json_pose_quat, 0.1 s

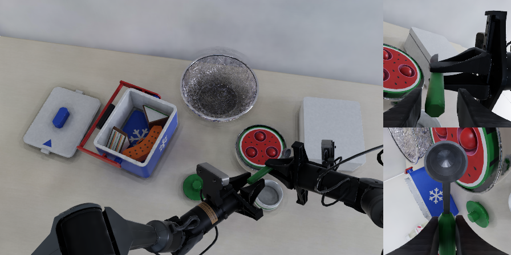R 366 -136 126, 34 81 -47, -49 -27 -83, 16. L 317 -93 142, 72 -66 -19, -51 -70 51, 34. Camera 8 -3 963, 45 7 -89, 16 -99 0
{"right": {"position": [0.366, -0.136, 0.126], "rotation": [0.514, -0.797, 0.318, -0.011], "gripper": 0.016}, "left": {"position": [0.317, -0.093, 0.142], "rotation": [0.382, 0.767, -0.075, 0.510], "gripper": 0.034}}

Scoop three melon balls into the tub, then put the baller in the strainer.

{"right": {"gripper": 0.000}, "left": {"position": [0.325, -0.097, 0.137], "rotation": [0.376, 0.772, -0.075, 0.507]}}
